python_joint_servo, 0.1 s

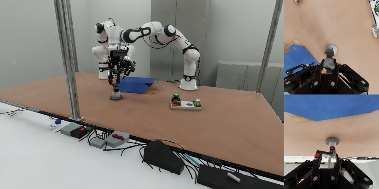R joints 44 25 15 -112 -78 137 -66, 449 6 158, 71 3 -71, -6 100 -2, 55. L joints -66 45 37 -67 -24 104 -97, 556 33 228, 2 1 -100, 91 -42 1, 41. Camera 1665 804 487, -85 -41 -32, -43 90 0
right.servo_j([0.767, 0.439, 0.265, -1.949, -1.354, 2.389, -1.153])
right.gripper.move(0.055)
left.servo_j([-1.159, 0.778, 0.640, -1.173, -0.420, 1.818, -1.688])
left.gripper.move(0.041)

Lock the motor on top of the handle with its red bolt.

right.servo_j([0.749, 0.520, 0.262, -1.865, -1.343, 2.423, -1.190])
left.servo_j([-1.145, 0.822, 0.642, -1.111, -0.431, 1.782, -1.772])
left.gripper.move(0.001)
